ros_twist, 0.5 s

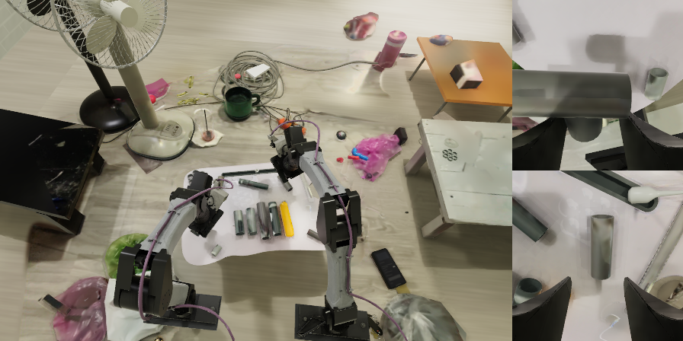R 471 -68 77, 34 22 -92, 59 -81 3, 51. L 229 221 74, 18 -3 -98, -45 -89 -6, 49. Camera -110 21 985, 55 3 -84, 9 -100 2

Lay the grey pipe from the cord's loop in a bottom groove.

right_twist: {linear: {x: 0.000, y: 0.000, z: 0.000}, angular: {x: 0.00, y: 0.00, z: 0.00}}
right_gripper: {position: 0.051}
left_twist: {linear: {x: 0.049, y: -0.072, z: 0.008}, angular: {x: 0.16, y: -0.06, z: -1.02}}
left_gripper: {position: 0.006}
